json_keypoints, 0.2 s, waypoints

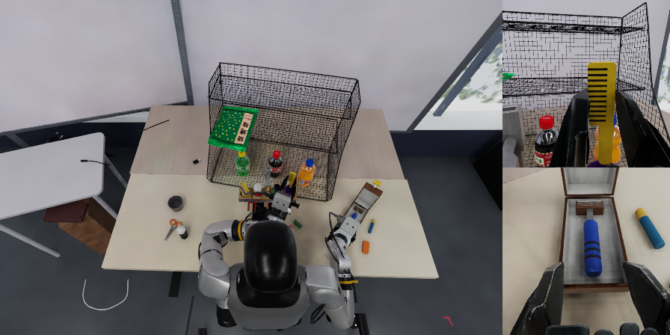R 242 -319 37, 68 -53 -51, -62 -78 0, 47. L 314 -85 256, 89 -36 28, -37 -93 -1, 20. Camera -150 38 1027, 55 1 -83, 0 -100 -1
{"right": {"points": [161.0, -254.6, 97.9, 263.1, -292.0, 37.1, 221.3, -345.0, 36.9]}, "left": {"points": [206.6, -42.4, 222.8, 306.2, -103.8, 256.2, 321.0, -66.7, 256.4]}}

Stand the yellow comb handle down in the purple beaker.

{"right": {"points": [160.9, -254.6, 97.8, 263.4, -292.1, 37.4, 221.4, -345.2, 37.1]}, "left": {"points": [206.6, -42.4, 218.2, 309.7, -95.1, 251.1, 317.2, -76.6, 251.2]}}
